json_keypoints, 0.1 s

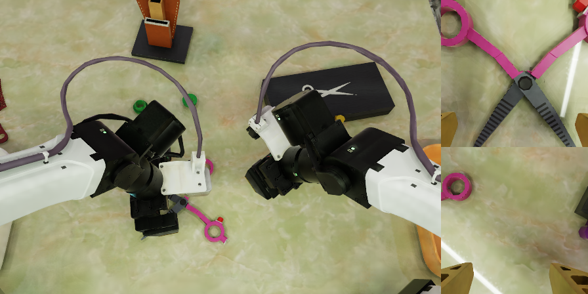R 261 -113 77, 35 28 -89, 64 -77 1, 60. L 217 71 36, 6 -27 -96, -99 -14 -2, 90. Camera 2 3 707, 42 -4 -91, -2 -100 4
{"right": {"points": [218.2, -147.3, 184.4, 235.2, -82.5, 77.1, 286.0, -143.8, 77.8]}, "left": {"points": [209.5, 103.4, 151.6, 162.1, 63.4, 35.0, 271.2, 78.4, 37.6]}}

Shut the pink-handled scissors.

{"right": {"points": [218.1, -147.2, 184.4, 234.7, -82.0, 77.1, 286.4, -144.3, 77.8]}, "left": {"points": [206.7, 104.1, 131.5, 155.3, 67.1, 15.6, 264.3, 82.4, 14.7]}}
